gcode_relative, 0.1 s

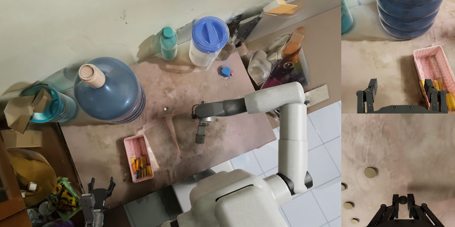R 344 -79 35, 0 0 -100, 43 90 0, 13. L 259 438 255, 76 -29 -59, -37 -93 -1, 72. Camera 302 96 1226, 10 -4 -99, -40 -92 -1

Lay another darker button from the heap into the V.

T1 G91 G1 X-2.8 Y-3.5 Z-4.0 A0.0 B-0.3 C-1.5 S0.0
